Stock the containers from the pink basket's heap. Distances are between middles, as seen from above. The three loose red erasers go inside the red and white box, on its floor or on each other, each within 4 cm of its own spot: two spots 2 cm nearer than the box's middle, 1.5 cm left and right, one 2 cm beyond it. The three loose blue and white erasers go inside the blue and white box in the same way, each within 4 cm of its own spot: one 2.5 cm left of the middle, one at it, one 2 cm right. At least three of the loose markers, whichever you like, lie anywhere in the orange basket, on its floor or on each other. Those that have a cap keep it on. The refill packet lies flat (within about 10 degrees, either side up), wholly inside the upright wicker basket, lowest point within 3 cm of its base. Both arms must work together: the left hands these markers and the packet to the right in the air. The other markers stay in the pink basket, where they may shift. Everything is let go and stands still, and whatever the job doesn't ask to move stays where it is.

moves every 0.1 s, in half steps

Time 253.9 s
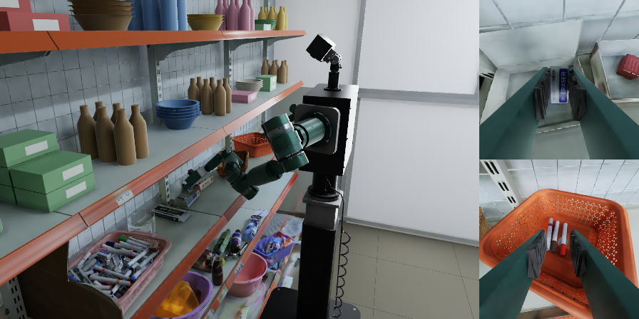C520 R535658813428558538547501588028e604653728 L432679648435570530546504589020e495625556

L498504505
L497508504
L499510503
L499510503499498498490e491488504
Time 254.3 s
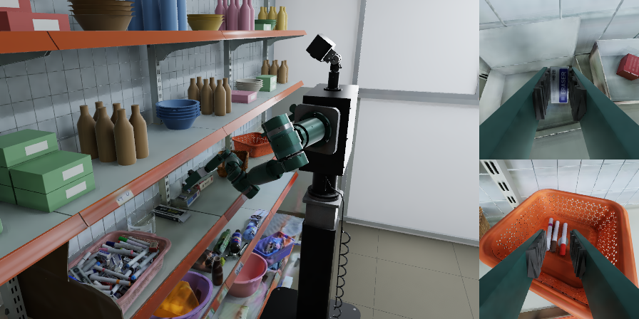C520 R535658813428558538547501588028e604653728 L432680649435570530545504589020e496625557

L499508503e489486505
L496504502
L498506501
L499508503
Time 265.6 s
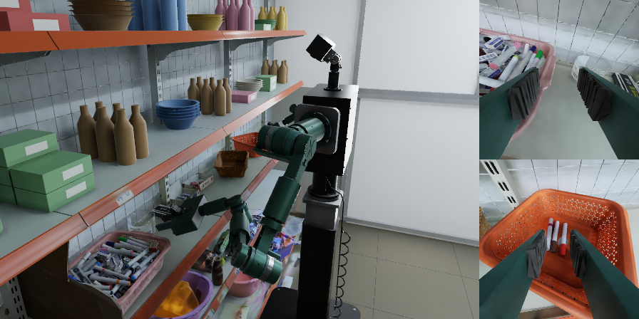C520 R535658813428558538547501588028e604653728 L427660529412542523518485597045e503633443

L496498473502496499506
L495498471e519492480
L497498475500498500500e521494484
L498500477502496499500
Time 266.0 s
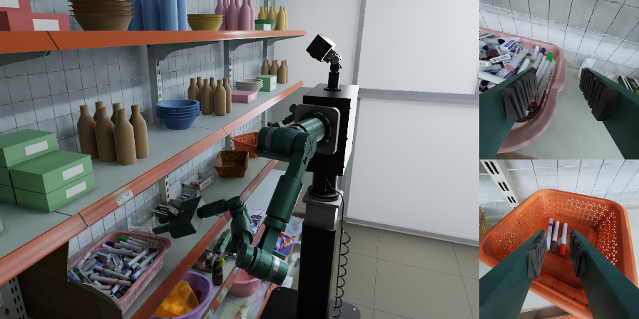C520 R535658813428558538547501588028e604653728 L426659523412542521515484597049e506631439

L496500478
L497498479501498502500
L498498481
L497498484500498500500
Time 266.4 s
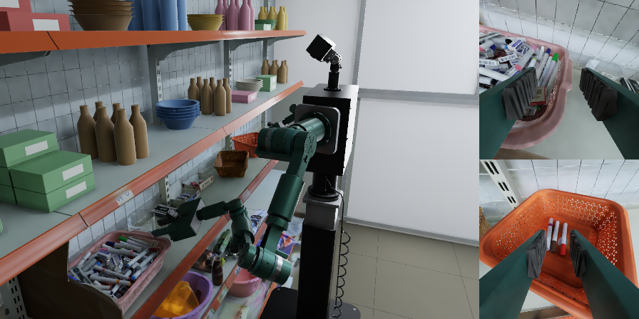C520 R535658813428558538547501588028e604653728 L426659519411541520514483598049e507629436

L498498486e512502497
L499500487502498499500e514502496
L499502489
L498500490
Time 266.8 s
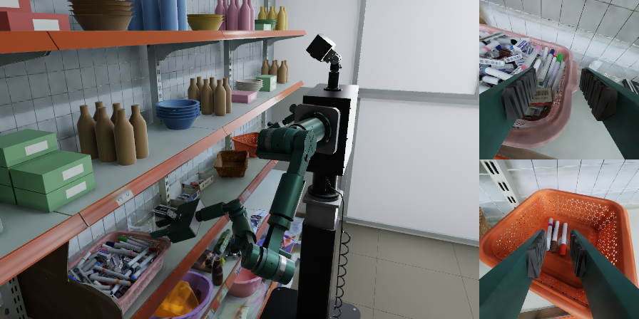C520 R535658813428558538547501588028e604653728 L425658517411542519513482598049e509628434

L498500490500498500500
L499498494
L499498494
L498500492
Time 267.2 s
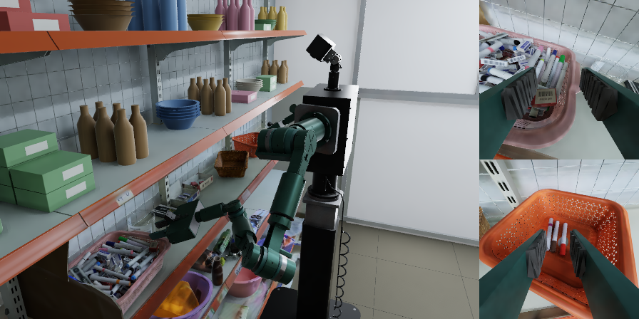C520 R535658813428558538547501588028e604653728 L425658515411542518512482598049e509627433

L498500492e513504499
L498500492500498500500e513506500
L500502491
L500500491
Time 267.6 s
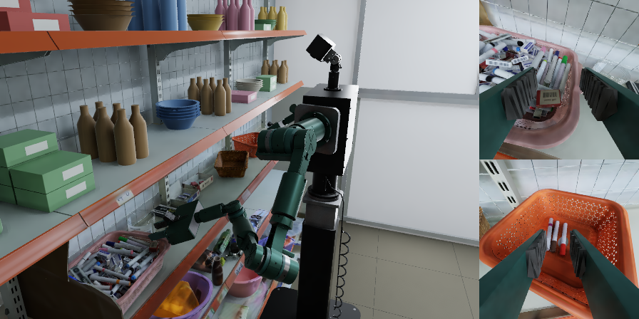C520 R535658813428558538547501588028e604653728 L425658513411542518511482598049e511627432

L498498492
L498498492500498500500
L498500492
L499500494
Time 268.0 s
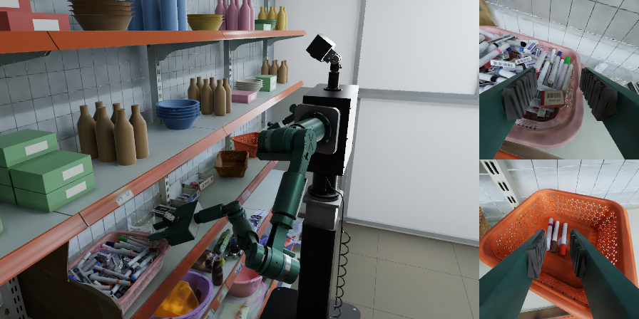C520 R535658813428558538547501588028e604653728 L424658512411542517510482598049e511626431

hold
Le508506503
Le508508503
hold
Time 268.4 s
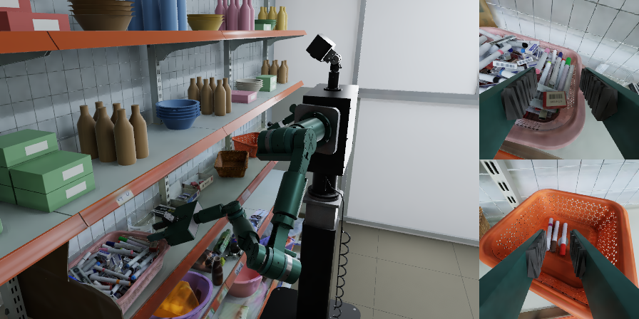C520 R535658813428558538547501588028e604653728 L424658511410541517510482598049e512626431

hold
hold
L498510501498500492500
L496520502497500484500
L498512501499500489500
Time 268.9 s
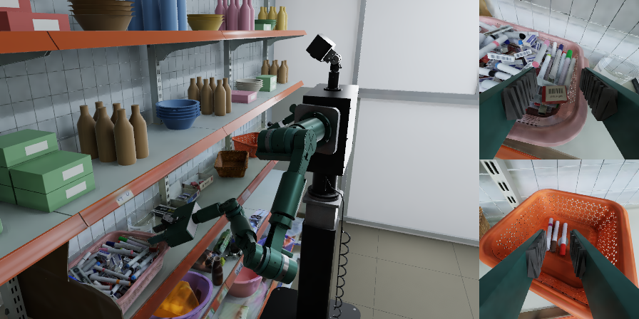C520 R535658813428558538547501588028e604653728 L424661512414548517509482598049e510626432

L497510499500500491500
L497516499499500487500
L496514500497500488500
L496514500498500490500
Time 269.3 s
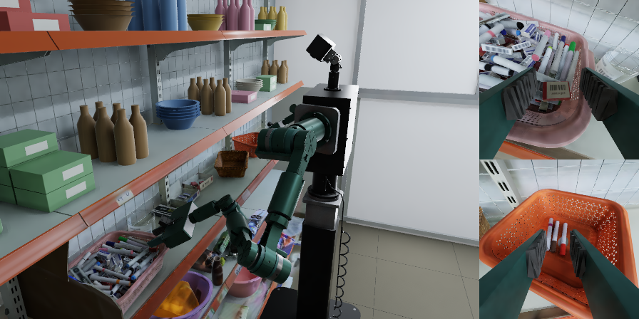C520 R535658813428558538547501588028e604653728 L424664512418555516508483598049e507625432

L498512501498500490500e494506507
L498506501499500494500e500508504
L497506499
L498510501498500496500
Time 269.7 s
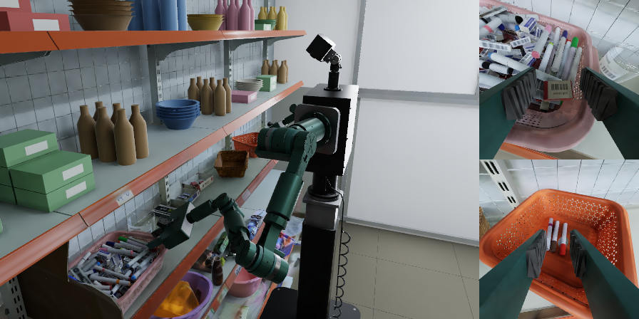C520 R535658813428558538547501588028e604653728 L423666511421559515507484598049e506625433

L498508501
L498506501501500497500
L498508501
L497508499498500496500
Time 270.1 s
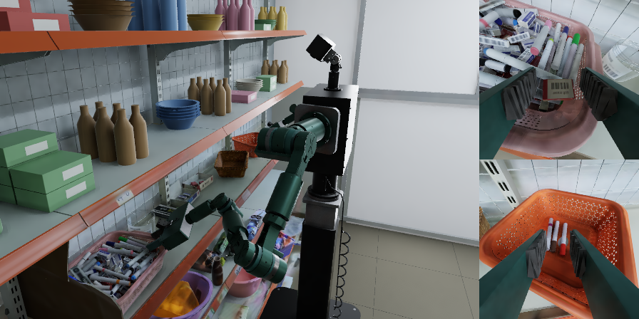C520 R535658813428558538547501588028e604653728 L422667511422560515506484598049e505626434

L497510499
L498510501501500497500
L500504500
L500504500
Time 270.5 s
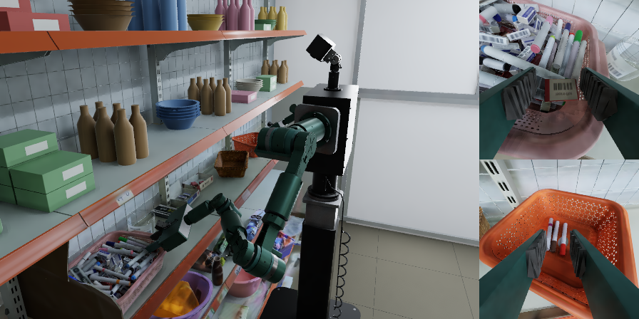C520 R535658813428558538547501588028e604653728 L422668511422561515506484599049e504626434

L498508501
L499508503e510512507
L499508503e510514507
L500508500
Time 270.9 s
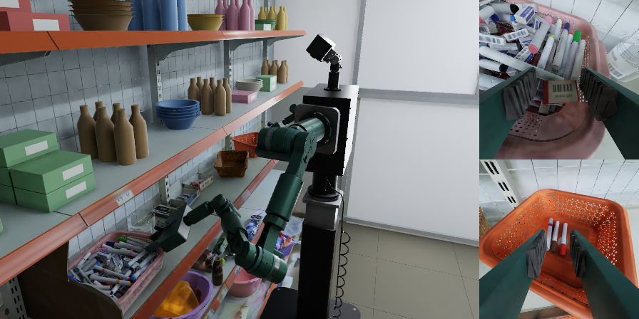C520 R535658813428558538547501588028e604653728 L421669511422561515507484598049e505627434

L500504500499500498460
L502504499499500498460
L502504499500500500460
L502502499502500499462
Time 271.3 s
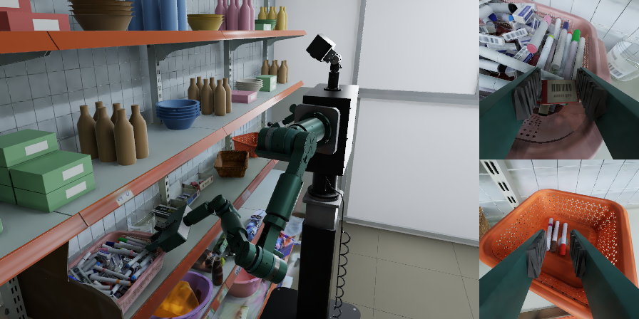C520 R535658813428558538547501588028e604653728 L421669512422561516507484598039e505627434

L500502500502500499462
L501502502500500500462
hold
hold
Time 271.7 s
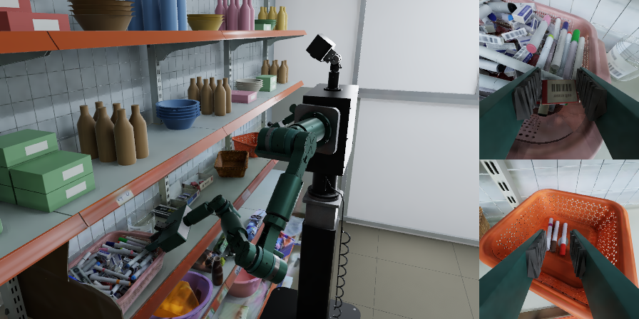C520 R535658813428558538547501588028e604653728 L421669512422561516507484598039e505627434

hold
hold
L500488500
L500478500
L499474503
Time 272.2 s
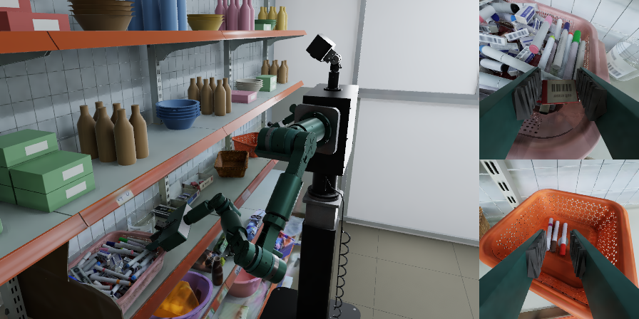C520 R535658813428558538547501588028e604653728 L422668511423562515507484598039e505626434

L498474505
L497470508
L498470510
L498472510
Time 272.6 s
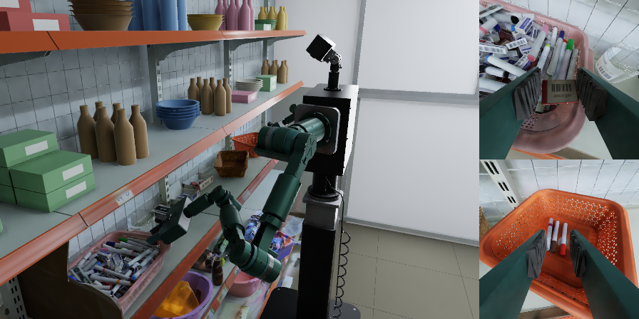C520 R535658813428558538547501588028e604653728 L422663513423562516507483598039e502627436

L498482505
L499488512498502501490e500516513
L501488522498504501490e497522521
L501486526
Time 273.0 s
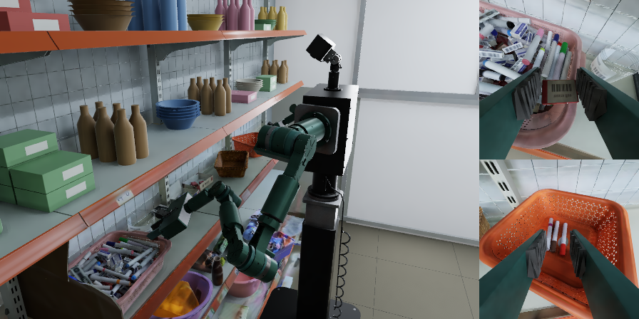C520 R535658813428558538547501588028e604653728 L422660517423562516508484598039e500629439

L501486522499504503490
L502492523
L501496526498504501490
L502498528
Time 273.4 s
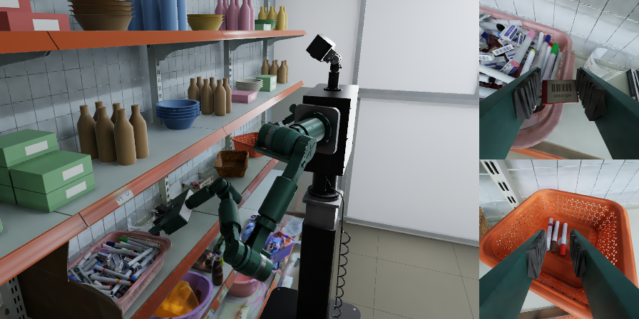C520 R535658813428558538547501588028e604653728 L423659522424562518511485598039e498632443

L501498526499504503490e502526528
L500496524e506524526
L503498525501502502490
L501498526499504503490
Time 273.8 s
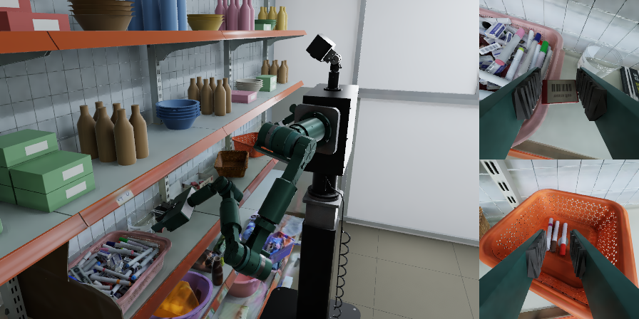C520 R535658813428558538547501588028e604653728 L424659528424562520513485598039e498636449

L501498526
L502496528499504503490
L503498525
L502498523498504501490e504520527
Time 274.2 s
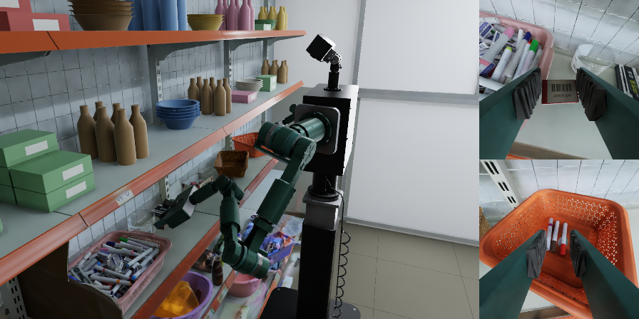C520 R535658813428558538547501588028e604653728 L425660533424561522516486598039e496639453

L501498526e505522531
L504498527501504502490
L504496527
L503498525499504503490
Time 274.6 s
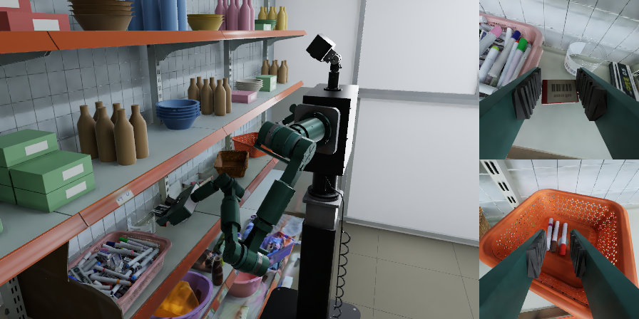C520 R535658813428558538547501588028e604653728 L426660539424561524519486597039e497642459

L501498526
L502498528498504501490e504518531
L504496527e505518531
L504498527501502502490
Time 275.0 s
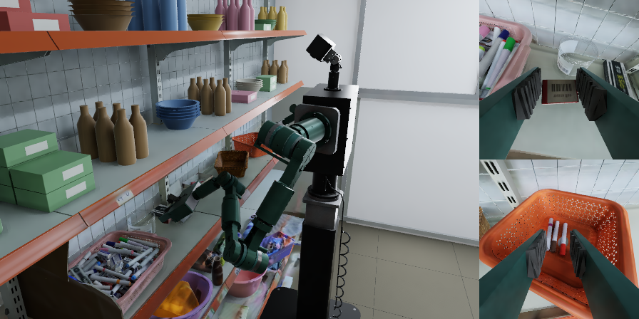C520 R535658813428558538547501588028e604653728 L427660545425561525521487597039e496645465

L503498525499504503490
L503498525
L503498525499504503490
L504498527e509514524
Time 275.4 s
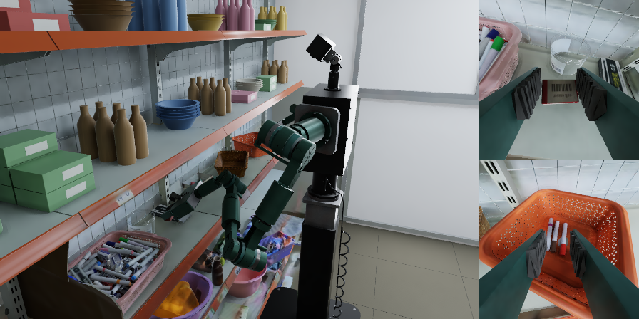C520 R535658813428558538547501588028e604653728 L428661551425561527524488596039e496647469

L504498527499504503490e511516528
L506498526
L504498522499504503490
L504498527
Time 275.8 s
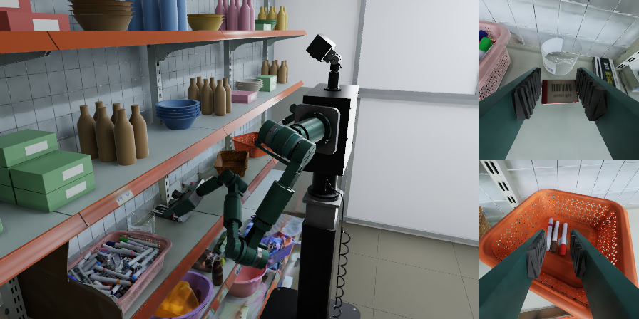C520 R535658813428558538547501588028e604653728 L429661556425560528527488596039e497649474

L504498527500504500490
L505496529500506500490
L503498525e509510524
L503498525499504503490e512512525
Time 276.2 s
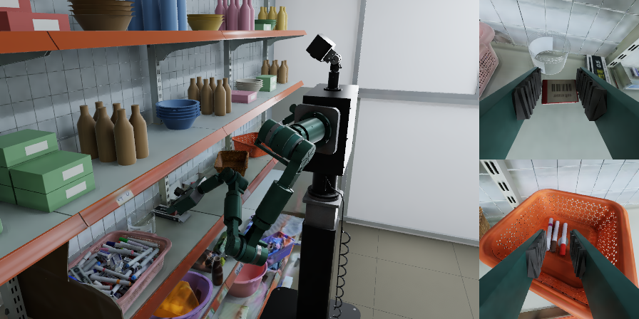C520 R535658813428558538547501588028e604653728 L430661562427560531530488595039e497650479

L505498524
L505498524499504503490
L504498527
L503498525499504503490
